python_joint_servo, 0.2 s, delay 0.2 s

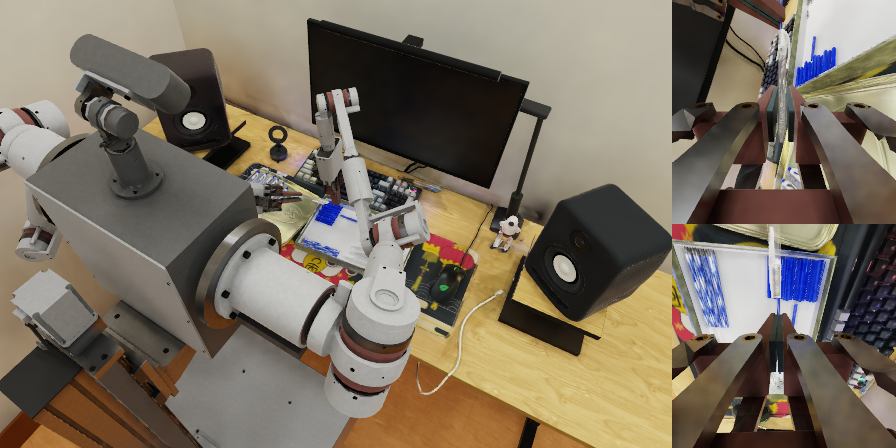R joints 158 -107 -130 -49 27 114 -59, 507 -4 103, 2 -11 -99, 98 20 0, 1. L joints -76 -66 144 -117 46 30 11, 470 109 83, 77 -53 -34, -51 -20 -84, 8. Camera -233 -467 1081, 53 33 -78, 53 -85 0
right.servo_j([2.755, -1.868, -2.264, -0.859, 0.467, 1.997, -1.035])
right.gripper.move(0.001)
left.servo_j([-1.325, -1.155, 2.513, -2.041, 0.801, 0.518, 0.191])
left.gripper.move(0.008)

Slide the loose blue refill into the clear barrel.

right.servo_j([2.751, -1.895, -2.251, -0.837, 0.449, 1.988, -1.038])
right.gripper.move(0.000)
left.servo_j([-1.325, -1.155, 2.513, -2.041, 0.801, 0.518, 0.192])
left.gripper.move(0.000)
